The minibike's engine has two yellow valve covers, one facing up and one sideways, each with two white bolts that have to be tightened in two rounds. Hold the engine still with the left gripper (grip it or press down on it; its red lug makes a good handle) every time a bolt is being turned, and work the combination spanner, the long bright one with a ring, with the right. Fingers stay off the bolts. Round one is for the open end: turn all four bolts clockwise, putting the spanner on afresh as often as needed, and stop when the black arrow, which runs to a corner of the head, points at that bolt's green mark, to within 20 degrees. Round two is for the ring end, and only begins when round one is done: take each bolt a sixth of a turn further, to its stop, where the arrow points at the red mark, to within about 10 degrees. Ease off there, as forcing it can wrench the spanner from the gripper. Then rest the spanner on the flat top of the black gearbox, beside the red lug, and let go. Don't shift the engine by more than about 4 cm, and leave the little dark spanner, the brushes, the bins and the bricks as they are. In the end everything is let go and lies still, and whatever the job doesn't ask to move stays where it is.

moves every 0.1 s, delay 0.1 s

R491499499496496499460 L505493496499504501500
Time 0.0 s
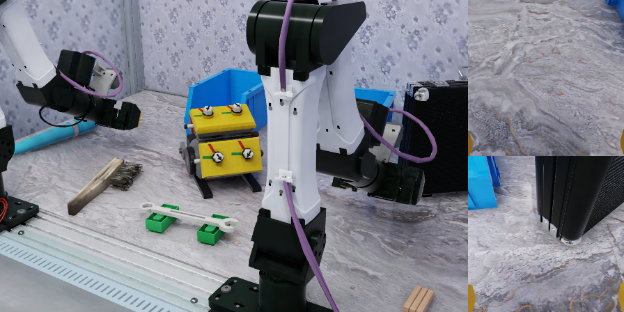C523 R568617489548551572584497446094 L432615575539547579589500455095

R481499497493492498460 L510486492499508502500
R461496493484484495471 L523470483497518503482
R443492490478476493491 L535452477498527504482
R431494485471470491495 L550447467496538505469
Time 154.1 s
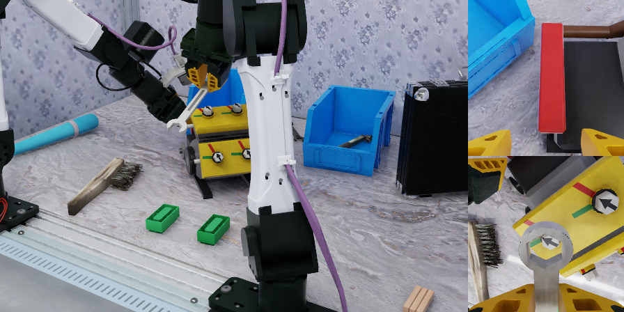C523 R489578516487593534590525465014 L472607552569569520529499404044

R528487560499529524490 L449453481502504496500
R525506560498529526490 L458465481501505497500
R523520560499529527490 L468474482500505497500
R520533555499527527490 L484484485499506498500
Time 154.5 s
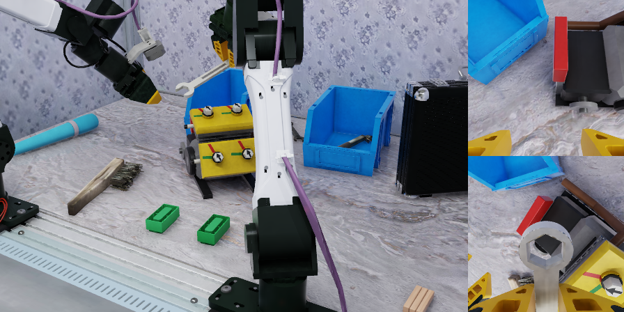C523 R499575537482589542569542441014 L457595550571567523531500405044

R517536557502525526490 L494489488499506497500
R512534552504520520490 L499489491501505496500
R508534545503515515490 L502487495502504495500
R501531531501509509490 L502486497503503495500
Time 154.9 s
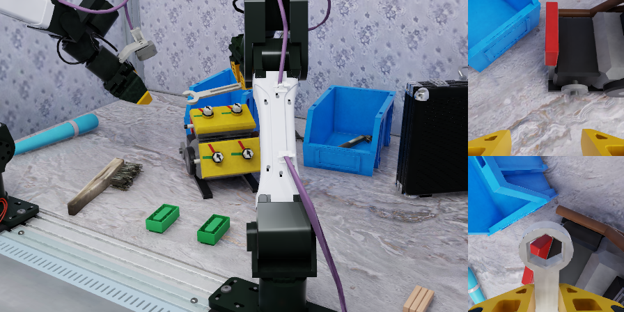C523 R505591549477588541544547424014 L454595547570569519528498404044

R496528522500504505490 L502485497503503495500
R496520517501502503490 L502486498503502495500
R497515515502501502490 L502489499502502496500
R498510514503501501490 L502494500
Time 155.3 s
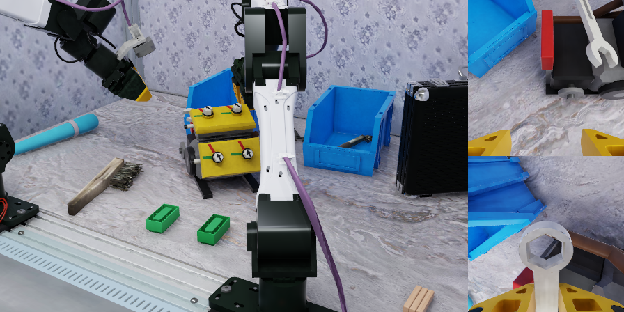C523 R506603552477590537538543418014 L454592546572567519526499404044

R498507514503500500490 L501498501
R498503513503500501490 L501499502
R498501512503500501490 L501499502
R498499508503500501490 L501499502
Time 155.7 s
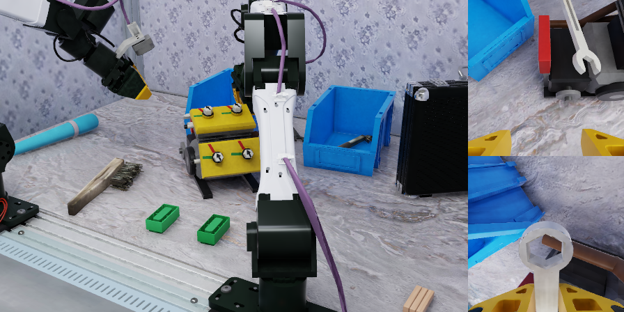C523 R506606554478590537538543418014 L454592546573566518525498403044

R498497506 L501499502
R498497506 L501499502
R498497506 L501499502
R498497506 L501499502
R498497506 L501499502
R498497505 L501499502
R498498505 L501499502
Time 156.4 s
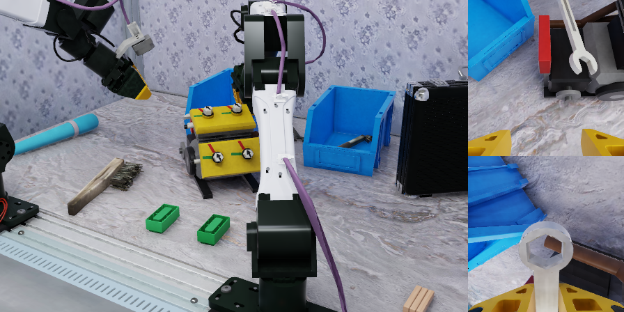C523 R506606555478590537538543418014 L454592546573566518525498403044

R498498503
R499499502
hold
hold
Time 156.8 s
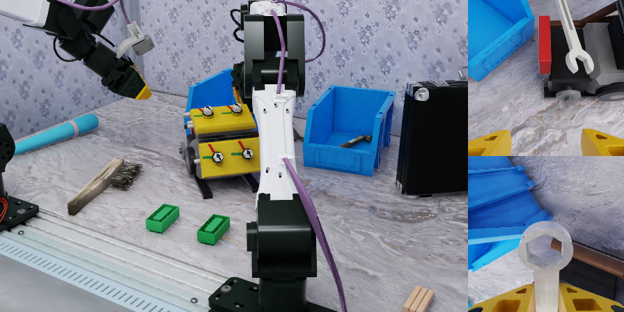C523 R506605556478589539537545419014 L454591546573566518525498403044

hold
hold
hold
hold
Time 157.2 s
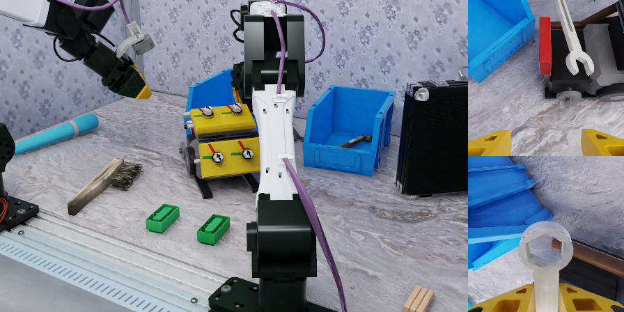C523 R505605556477589539537545419014 L454591546573565518525499403044

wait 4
R500503499
R500505499498500500490
R499510499
R498516498496499500490
R497519495494499500490
